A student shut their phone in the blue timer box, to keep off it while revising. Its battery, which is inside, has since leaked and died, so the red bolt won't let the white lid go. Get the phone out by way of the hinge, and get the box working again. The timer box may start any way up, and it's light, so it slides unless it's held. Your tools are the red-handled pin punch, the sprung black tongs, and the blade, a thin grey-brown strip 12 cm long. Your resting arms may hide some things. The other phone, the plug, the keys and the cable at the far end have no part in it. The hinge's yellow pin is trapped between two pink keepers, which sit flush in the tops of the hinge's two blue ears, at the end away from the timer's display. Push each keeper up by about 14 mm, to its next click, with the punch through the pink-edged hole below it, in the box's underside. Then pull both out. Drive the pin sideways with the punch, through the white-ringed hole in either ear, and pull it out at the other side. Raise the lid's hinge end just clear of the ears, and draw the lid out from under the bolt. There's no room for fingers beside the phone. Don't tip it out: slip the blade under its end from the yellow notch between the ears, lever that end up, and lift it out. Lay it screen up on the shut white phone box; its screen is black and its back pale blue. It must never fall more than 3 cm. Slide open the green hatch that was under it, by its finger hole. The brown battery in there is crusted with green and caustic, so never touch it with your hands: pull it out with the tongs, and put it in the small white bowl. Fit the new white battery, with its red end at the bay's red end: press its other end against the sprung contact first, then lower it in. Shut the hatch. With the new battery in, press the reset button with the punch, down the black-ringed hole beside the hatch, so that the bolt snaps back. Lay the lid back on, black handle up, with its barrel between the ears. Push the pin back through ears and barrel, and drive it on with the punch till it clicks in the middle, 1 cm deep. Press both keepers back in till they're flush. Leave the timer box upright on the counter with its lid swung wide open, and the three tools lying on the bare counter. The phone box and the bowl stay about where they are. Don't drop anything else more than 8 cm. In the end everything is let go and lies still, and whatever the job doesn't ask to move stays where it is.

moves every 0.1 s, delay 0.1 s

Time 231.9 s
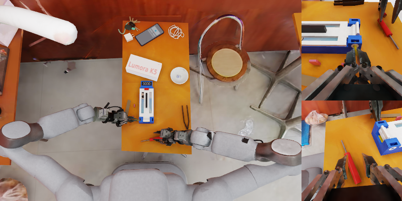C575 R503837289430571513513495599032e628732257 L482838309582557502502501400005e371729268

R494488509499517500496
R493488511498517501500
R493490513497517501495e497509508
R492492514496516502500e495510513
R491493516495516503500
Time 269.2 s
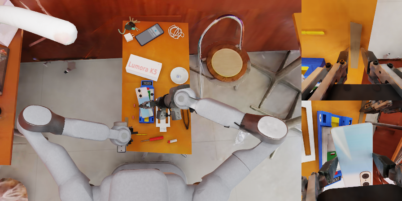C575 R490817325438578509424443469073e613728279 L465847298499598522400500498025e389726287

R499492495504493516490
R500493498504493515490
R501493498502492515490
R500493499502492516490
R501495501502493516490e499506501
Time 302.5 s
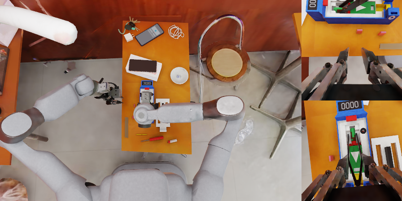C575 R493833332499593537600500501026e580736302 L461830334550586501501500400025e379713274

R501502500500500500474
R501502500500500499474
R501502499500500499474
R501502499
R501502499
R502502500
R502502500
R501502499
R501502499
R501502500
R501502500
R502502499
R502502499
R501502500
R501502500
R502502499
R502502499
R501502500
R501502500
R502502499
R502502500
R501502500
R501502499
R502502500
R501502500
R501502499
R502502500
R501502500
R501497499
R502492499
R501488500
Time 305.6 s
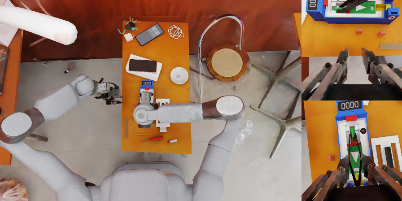C575 R494833332500593537600500501026e580736302 L461830334550586501501500400025e379713274

R500485502
R499485502
R500486501
R502483501 L511500490
R504479502500499500490 L522500480500498499500
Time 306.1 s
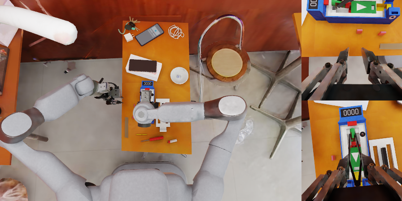C575 R494826332500593537600500501026e581732302 L462830334550587501501501400025e379713274

R502484503 L519499482
R508489506501498501490 L519499481499499499500
R516491508501497500490 L524499480500498499500
R521490511502498500490 L529500472500499498500
R525494514502497501490 L528501472500498499500e496509500
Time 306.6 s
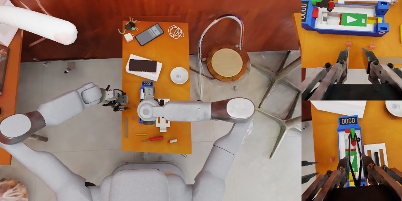C575 R499819335498592538600500505026e589729298 L474830324552585504505501400025e379714274

R531498516502496500490 L528501472499498499500e497511501
R536500517502497500490 L530500472499499498500
R522500510 L518500482
R524502510500499500490 L518501481499500499500
R527503514501496500490 L523501480500498499500
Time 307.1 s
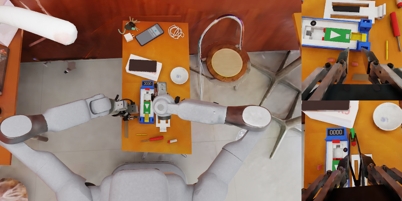C575 R511819342494591541599501513026e601728290 L485830315553585506510501400025e379717275

R536504518502497499490 L529501471500499499500
R524503511 L518501480
R524503511501499500490 L518501480499499499500
R528503515501497501490 L523501480
R537505518501498500490 L528501471499499499500
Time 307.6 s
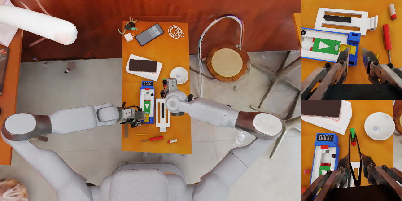C575 R524820350491590543598501519026e610729282 L496831305554584508513501401025e382719279

R525503512 L518500481
R524506511501499500490 L518501479499500499500e513498511
R527508515502496500490 L523501479500498499500e519499516
R537511517501497500490 L527501472500499499500
R529513512 L528501471500499499500
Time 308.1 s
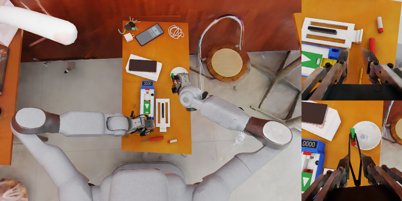C575 R536822358487588545597501526026e617730274 L508831296555583511517501402025e389721286

R523514509500500500490 L528502471499499499500
R516514506500498500490e502495496 L527502472499499499500
R513510503e500491499 L517501482e520502512
R510509503 L514502484500500499500e519500510
R504511503 L513504488
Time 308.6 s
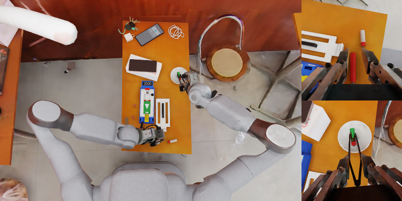C575 R543827361486588546596501528026e619730271 L518831286556582512520501402025e398725293

R503514501 L513504483499499500500
R503512499500500499490 L510502489
R502506499e497492503 L507505493
R501503499e496489503 L506508497
L505508499
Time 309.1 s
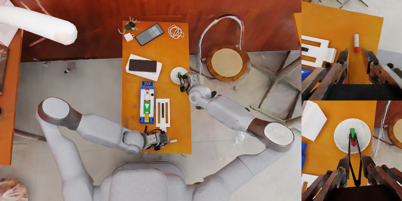C575 R544831362487588546596500527026e618730272 L523833282556582513521500402025e405728296

L503508499
L503508499500499499500
L503508498
Re497489503 L503508497
Re497490503 L502505499
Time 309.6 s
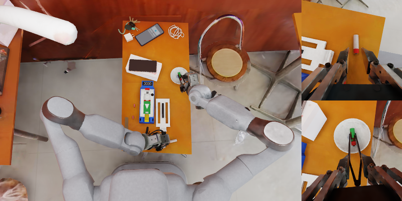C575 R544831362487588546596500527026e618728273 L525837282557581513522500402025e407732298

L500503500
hold
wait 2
R500500500500500500509
hold
hold
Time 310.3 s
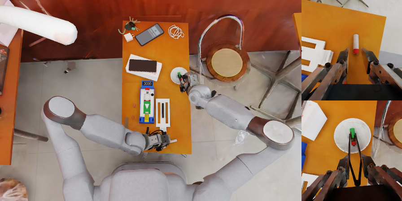C575 R544831362487588546596500527027e617726273 L525837282557581513522500403025e408732298

hold
hold
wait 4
R500497500
R500494500
R500492500e499489499
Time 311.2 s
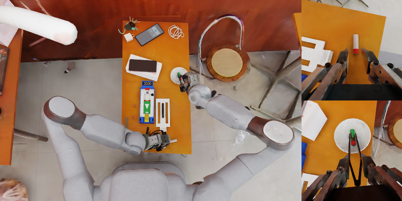C575 R544831362487588546596500527027e617725273 L525838282557581513522500402025e408733298

R500491500e498487499
R505491500502499500500
R510491499503499501500
R514492497503500501500
R514492497503501501500
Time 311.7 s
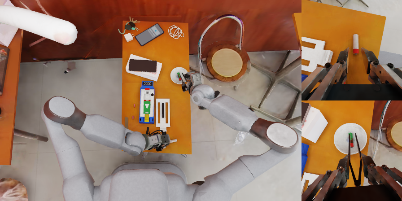C575 R548826362486586549596500528027e619722270 L525838282557581513522500402025e408733298

R507495497
R502499499e501496497
R499500499e499495500
hold
hold
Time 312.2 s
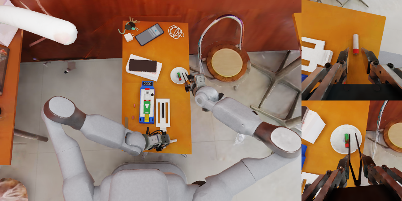C575 R550825362486585551596500527027e622722265 L525838282557581513522500402025e408733298

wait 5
R498503486504500501500 L505506500
R496506472509501502500 L510512500
R497510472505501502500 L507510501500499500500
R496512470504500502500 L505509502e503516501
R498509471509501502500 L506510501e503519501
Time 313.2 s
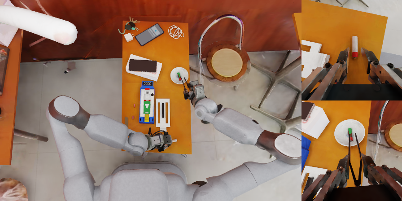C575 R548825354484578561596499527027e626726259 L528842282556581513522500403025e411737300

R496516459508502503500 L508510501500498500500
R497513471503501502500 L506506502
R497512471504501501500 L504503501
R498509471509502501500 L503503502
R495518457507501503500e506519483 L503504502e499510499
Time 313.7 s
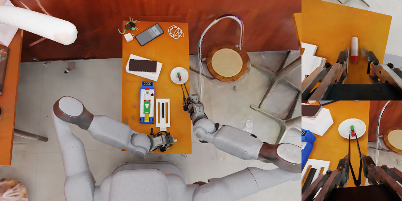C575 R547828342483568572597498524027e629731252 L531845282556582514524500403025e413742300

R498514471503501502500e504514488 L502502501e497510498
R500516472503502502500 L501501501
R497511473509502502500 L501500502
R496522460507501502500 L501501503
R496526463506500502500 L501500502500500500474
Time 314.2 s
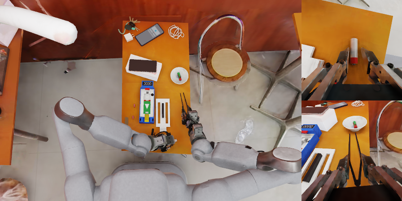C575 R545833326482553583598499522027e630739251 L531846282556582514524500403025e413745300

R498529468505501501500 L500499501500500500474
R501522480 L500499501500500500483
R500522489500500500500e497518503 L500499501500500500487
R502518498e497518501 L500499501500500500487
R503516498 L500499502500500500487
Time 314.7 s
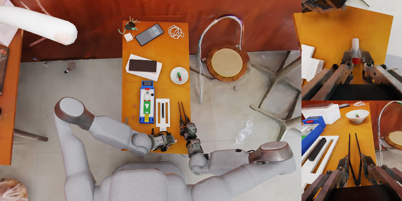C575 R544842318481548586598500521027e627747257 L532846282556582514524500403013e413745300

R501508500 L500499502
R501504501
R501502501501500500517e502504495
R502501501501500500517e502503494
R504501501500501499512
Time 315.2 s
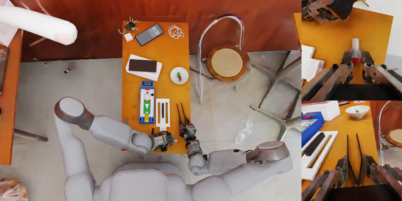C575 R544845317481547586598501521040e626750257 L532846282556582513523500403013e413745300

R503500502
R502500502
hold
hold
R501495501
R501491501
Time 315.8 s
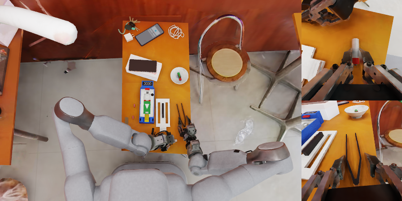C575 R545845318482548586598500521043e627750256 L532846282556582514524500403013e413745300

R501489501
R501493501e505498488 Le498505499
R501494500e505499487 Le498505499
R501494499
R500492500
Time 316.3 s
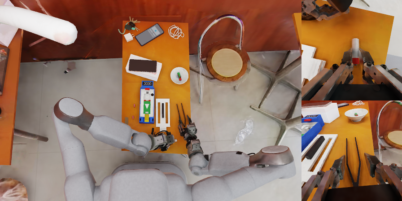C575 R545841318482548586598500520043e628749252 L532846282556582514524500403013e412745300

R500491501
R501494501
R501497501
hold
hold
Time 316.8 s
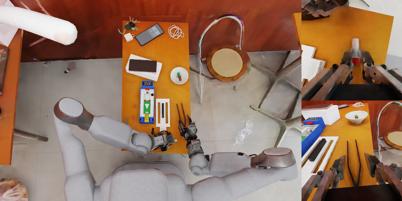C575 R545839318482548586598500520043e630747250 L532846282556582514524500403013e412746300

hold
R493496499500493500500
R485492498499487500500
R487492498498484499500
R485492499499483499500
R489492501499483499500
R488494501499482498500
